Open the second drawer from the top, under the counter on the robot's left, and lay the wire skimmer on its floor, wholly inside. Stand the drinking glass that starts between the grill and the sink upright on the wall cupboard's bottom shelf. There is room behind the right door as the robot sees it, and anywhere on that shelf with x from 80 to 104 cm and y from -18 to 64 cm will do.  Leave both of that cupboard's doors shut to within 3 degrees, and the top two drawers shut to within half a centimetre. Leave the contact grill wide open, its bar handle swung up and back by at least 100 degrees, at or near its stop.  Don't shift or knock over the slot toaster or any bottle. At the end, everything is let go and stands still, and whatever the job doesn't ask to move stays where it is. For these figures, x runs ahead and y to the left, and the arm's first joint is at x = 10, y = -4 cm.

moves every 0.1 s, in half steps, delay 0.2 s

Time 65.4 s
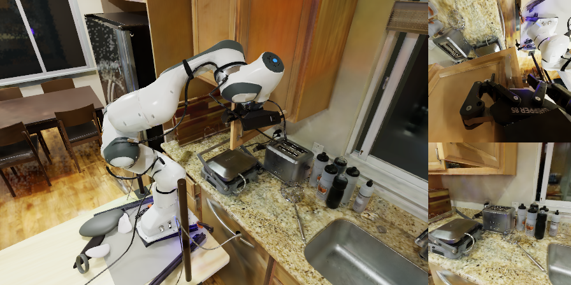C533 R521613461481582554406501465084e425598418

R516504443
R520504428498502501500
R501508412497508499500
R476512407495514498500
R457514408494516496500
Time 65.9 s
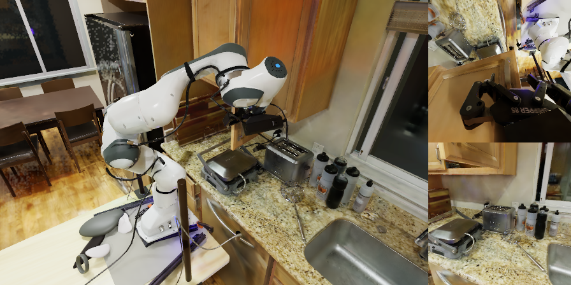C533 R524614455482581556405502468084e424599417

R433520417495520494500
R415528431495524494500
R401534444494526492500
R421530461495522494500
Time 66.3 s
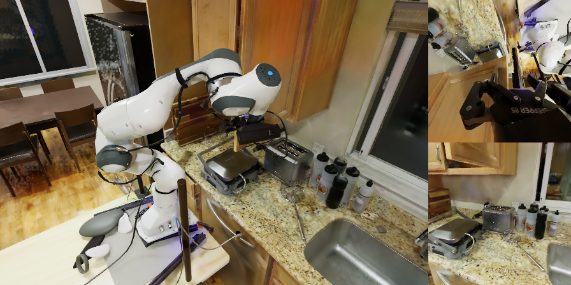C533 R518616443489581557403504476084e417602416

R421534472494526492500
R422538478492530493500
R414542480492534493500
R419542507488538493500
